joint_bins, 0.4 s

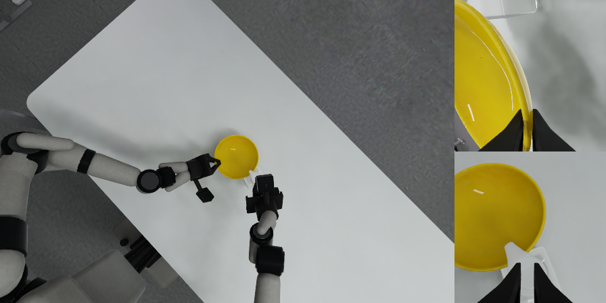R joints -44 49 -52 -105 49 34 -17, 513 -69 163, 40 59 -70, 82 -58 -2, 9. L joints -38 49 -74 -116 -35 36 -19, 456 60 83, 65 -30 -70, -64 30 -71, 6. Camera 463 14 960, 5 6 -100, 74 -68 0

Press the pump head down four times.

139 123 125 135 118 119 130 27 128 126 128 128 127 129 127 0
